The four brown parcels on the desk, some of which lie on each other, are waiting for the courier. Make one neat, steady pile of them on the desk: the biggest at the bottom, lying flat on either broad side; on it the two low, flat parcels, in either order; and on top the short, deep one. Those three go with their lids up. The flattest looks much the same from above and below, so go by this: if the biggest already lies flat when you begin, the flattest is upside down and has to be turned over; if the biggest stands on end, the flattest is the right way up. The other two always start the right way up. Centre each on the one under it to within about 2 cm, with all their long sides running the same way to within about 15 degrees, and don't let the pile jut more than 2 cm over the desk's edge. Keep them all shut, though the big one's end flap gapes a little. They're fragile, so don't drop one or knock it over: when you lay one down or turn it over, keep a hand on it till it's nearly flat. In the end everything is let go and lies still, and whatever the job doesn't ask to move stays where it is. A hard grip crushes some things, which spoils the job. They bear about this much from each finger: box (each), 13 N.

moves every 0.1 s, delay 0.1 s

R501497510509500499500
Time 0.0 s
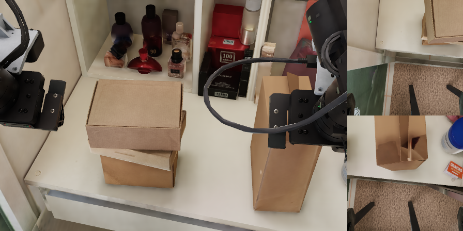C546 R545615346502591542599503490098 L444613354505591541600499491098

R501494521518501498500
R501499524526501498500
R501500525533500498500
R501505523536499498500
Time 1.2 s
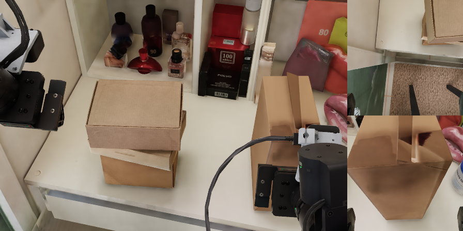C546 R546642355504553585600502494098 L444613354505591541600499491098

R500499503503500500500
R500496502
R499495502
R500495502
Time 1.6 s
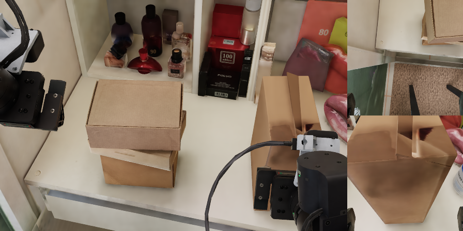C546 R546643355504551586600502494098 L444613354505591541600499491098

R500494502
R500494502
R500494502
R500494502
R500494502
R500494501
R500494501
R500495501
R500497501
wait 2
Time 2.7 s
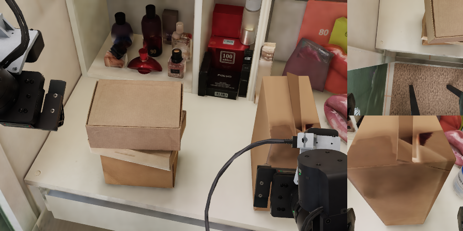C546 R546642356504550587600502494098 L444613354505591541600499491098

hold
R499496507504500500500
R498494513507499501500
R497494519510499500500
R497497522511499500500
R499503522512499500500
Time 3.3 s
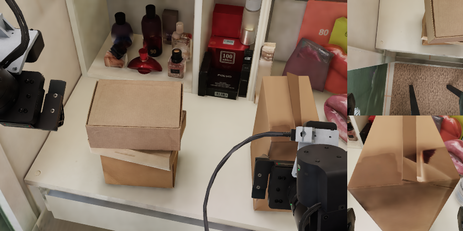C546 R545639360503544590600502495098 L444613354505591541600499491098

R502507522512501500500
R503509521512501500500
R502508521513501500500
R503511517512501500500
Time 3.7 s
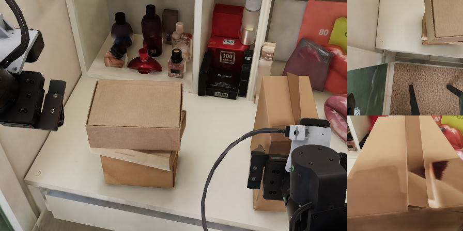C546 R545643368504535594600502495098 L444613354505591541600499491098

R504513514511501500500
R505515509508501499500
R504516505505501499500
R503514501502500499495
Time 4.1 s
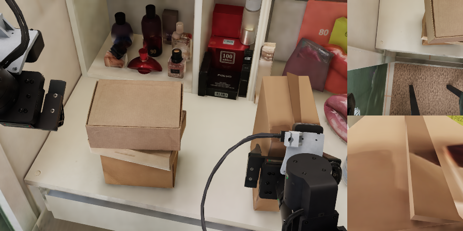C546 R546648372505530595600502494098 L444613354505591541600499491098

R504513498500500499495
R504511496499500499495
R503512495498500499495
R502513494497500500495
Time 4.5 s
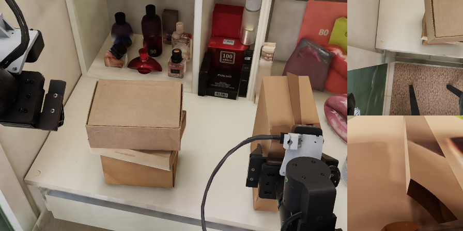C546 R546649373506527596600501494093 L444613354505591541600499491098

R502514494497500500500
R502514494496500500500
R502514494497500500500
R502514494496500500500
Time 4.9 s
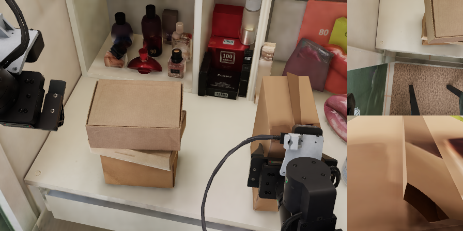C546 R546649373506527596600501493090 L444613354505591541600499491098

R500511495496499500500
R498505498497499501500
R498503499
R498502499
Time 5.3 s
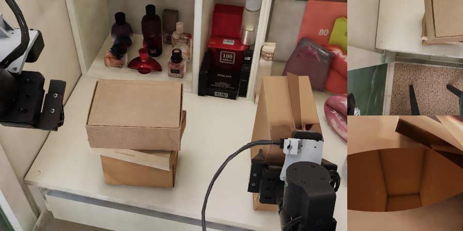C546 R547651371506529595600501493090 L444613354505591541600499491098

R498501499
R498500499
R498499500
R498497500
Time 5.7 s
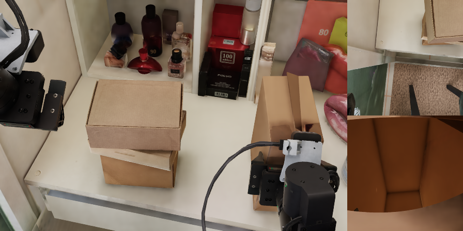C546 R547653371506531595600500493090 L444613354505591541600499491098

R498497501
R499496501
R499497501
R500497501
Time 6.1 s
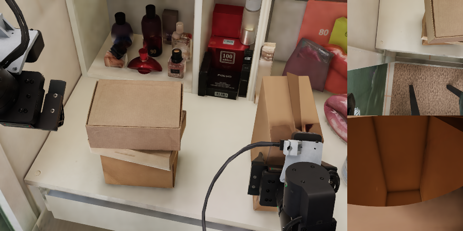C546 R547653371506531595600501493090 L444613354505591541600499491098

R499497501
R500497501
R500497501
R500498501
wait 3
R501499499498500499500
R501498498496500499500
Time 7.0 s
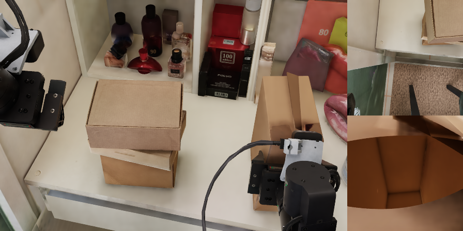C546 R547652371506531595600501493090 L444613354505591541600499491098

R500492498496501499500
R500488498497501499500
R500489498
R500492498498501499500
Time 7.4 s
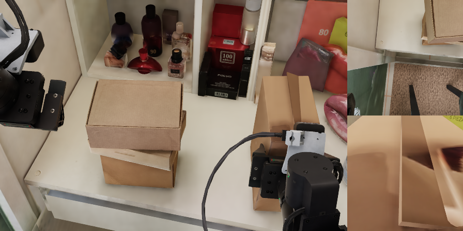C546 R547647371506531595600501493090 L444613354505591541600499491098

R499499498499500499500
R499504499500500500500
R499505499
R499505499
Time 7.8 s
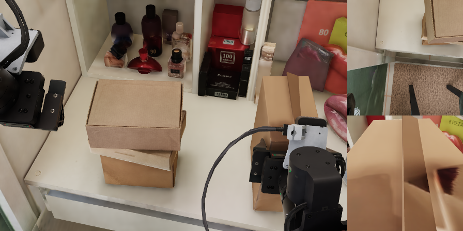C546 R546644371506530595600502493090 L444613354505591541600499491098

R499506499
R499506499
R499506499
R500506499
R500506498
R500506498
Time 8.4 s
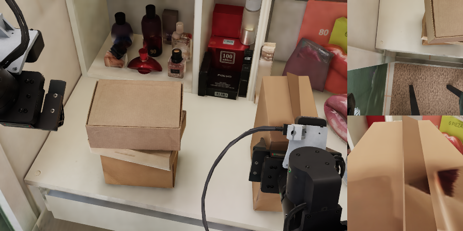C546 R546644372506529595600502493090 L444613354505591541600499491098

R500505499
R500503499
hold
hold
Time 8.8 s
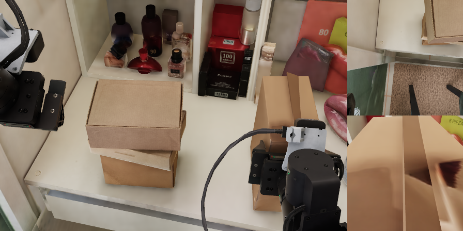C546 R546645371506530595600502493090 L444613354505591541600499491098

hold
R500502501501499500500
R500503502503499500500
R499508502503499500500
R500511502503499500500
R500508502502499501500
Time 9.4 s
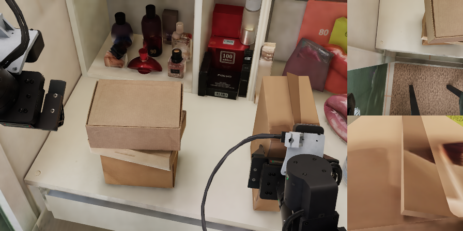C546 R546649371506531595600501493090 L444613354505591541600499491098

R500506502
R500501502502499500495
R501499502502499500495
R501497502
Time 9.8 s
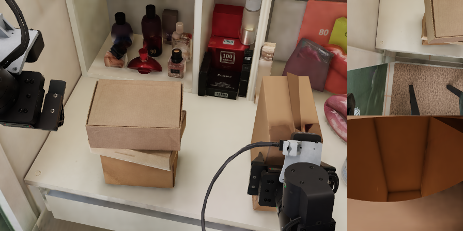C546 R546653371506531595600501493087 L444613354505591541600499491098

R501497502
R500497502
R499497502
R499497502
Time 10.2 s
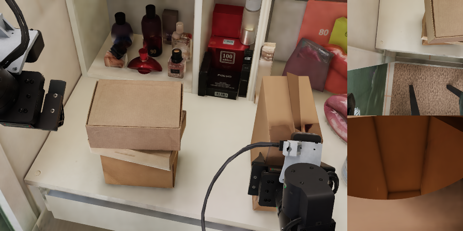C546 R546653371506531595600501493086 L444613354505591541600499491098

R500496502501499500500
R500495501500500500500
R500495501
R500495501
